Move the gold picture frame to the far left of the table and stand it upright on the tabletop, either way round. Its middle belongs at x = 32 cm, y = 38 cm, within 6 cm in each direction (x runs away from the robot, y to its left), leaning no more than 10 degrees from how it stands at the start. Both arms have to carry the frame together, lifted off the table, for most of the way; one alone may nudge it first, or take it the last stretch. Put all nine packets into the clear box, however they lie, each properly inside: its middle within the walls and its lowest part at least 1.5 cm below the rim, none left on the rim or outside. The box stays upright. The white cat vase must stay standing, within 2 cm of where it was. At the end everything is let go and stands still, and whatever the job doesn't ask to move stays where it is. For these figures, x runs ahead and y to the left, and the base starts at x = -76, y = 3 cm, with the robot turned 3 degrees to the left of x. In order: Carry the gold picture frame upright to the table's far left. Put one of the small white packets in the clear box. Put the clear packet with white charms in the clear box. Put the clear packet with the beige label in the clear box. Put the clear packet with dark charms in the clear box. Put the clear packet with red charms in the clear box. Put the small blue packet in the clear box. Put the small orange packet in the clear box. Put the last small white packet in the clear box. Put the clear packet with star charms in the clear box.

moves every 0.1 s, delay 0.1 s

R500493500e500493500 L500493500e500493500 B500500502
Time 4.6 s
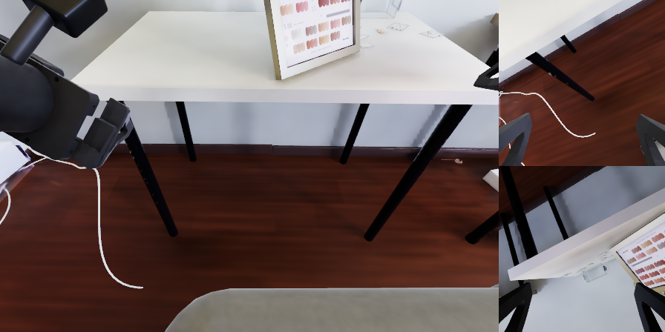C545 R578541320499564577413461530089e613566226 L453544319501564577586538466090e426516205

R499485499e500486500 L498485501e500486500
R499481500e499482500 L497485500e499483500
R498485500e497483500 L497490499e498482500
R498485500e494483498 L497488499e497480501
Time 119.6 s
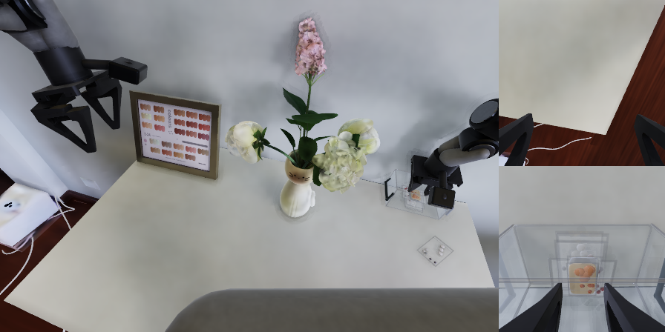C546 R614632354503600508406501534036e604531286 L438567331515596479502478402086e429494253

R500484500
R500469500
R495451494
R494444485500499498500
R480466465498496499507
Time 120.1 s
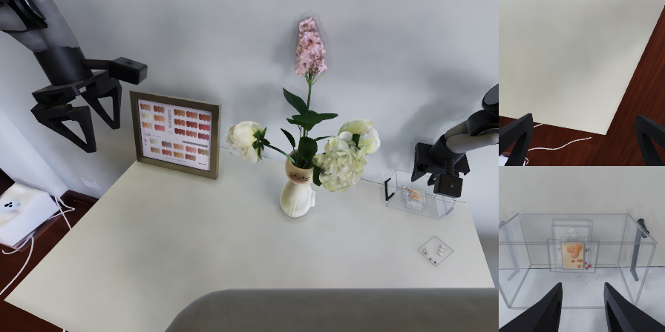C546 R610617352502600508405499532036e606523280 L438567331515596479502478402086e429494253

R468489453498495499507
R461508442497495500509
R462510442497495500506
R462505447499495499509
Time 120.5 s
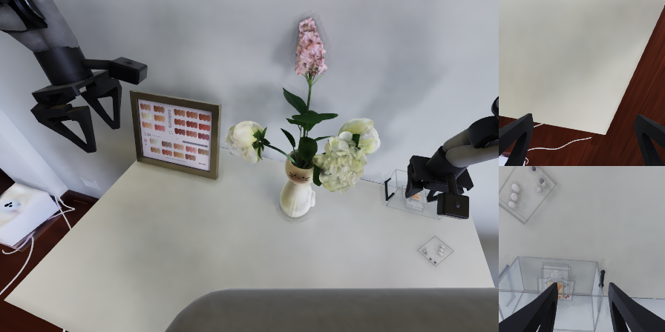C546 R596617334501600505403500524045e610514269 L438567331515596479502478402086e429494253

R462505448499495499506
R460507446498494500508
R462508446498495500506
R462508447498495499509
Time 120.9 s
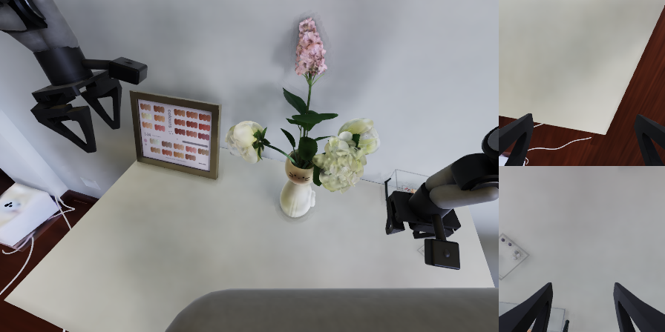C546 R577621310499600503401499515055e612510259 L438567331515596479502478402086e429494253

R462508447498495499506
R468511457498495499506
R475515465498496499500
R489521481
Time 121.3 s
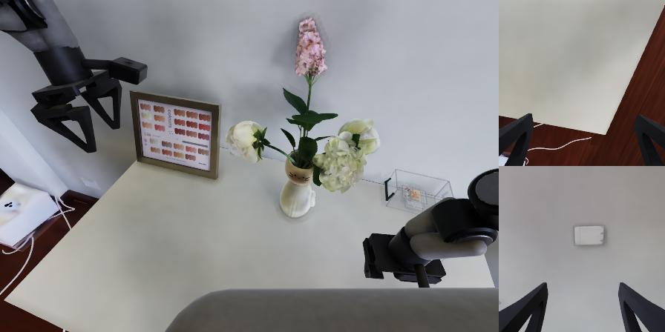C546 R564625293500600501400500509062e613511256 L438567331515596479502478402086e429494253

R494523489
R499514496
R501506497
R499501497
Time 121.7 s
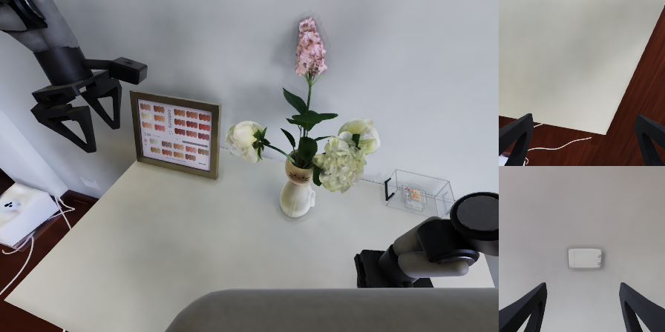C546 R563631290501600500400501508063e613515261 L438567331515596479502478402086e429494253

R499500498
R500499498
R500499498
R500499498
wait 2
R499511499
R498522498
R497525496
R498522496
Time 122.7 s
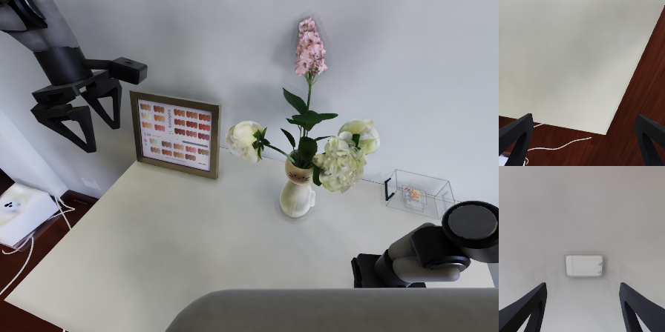C546 R563636290501600501400501508063e613518263 L438567331515596479502478402086e429494253

R498514499500500501495
R499509500500500501495
R499505500500500501493
R500504501
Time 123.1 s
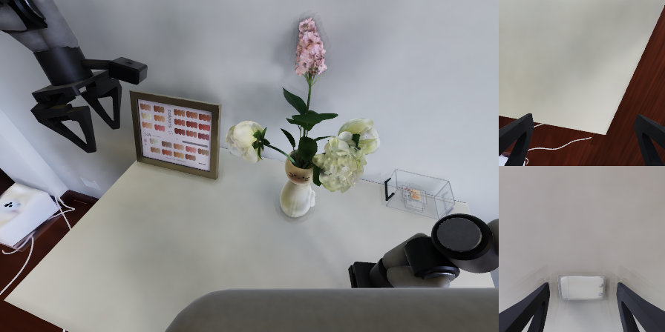C546 R562642289501600500400501508057e612522267 L438567331515596479502478402086e429494253

R499502501500500500491
R499502501500500500493
R501502500500500499489
R503502501500500499493
